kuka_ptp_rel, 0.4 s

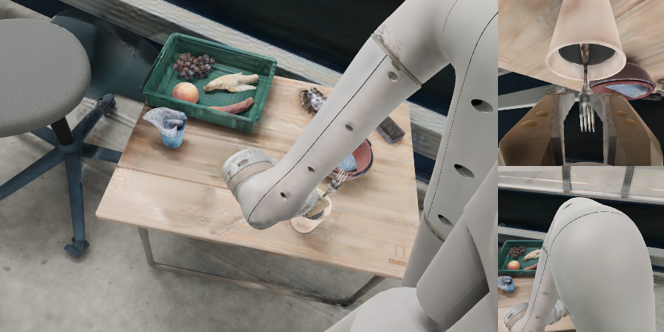R joints 37 22 59 136 -40 81 -5, 391 15 139, 48 -52 -71, 73 69 -1, 33. Camera -64 182 859, 57 -1 -82, 16 -98 12

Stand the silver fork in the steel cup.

PTP_REL {A1 0.67, A2 -5.99, A3 3.61, A4 -3.03, A5 7.15, A6 4.29, A7 -3.97}
GRIP(33.5)
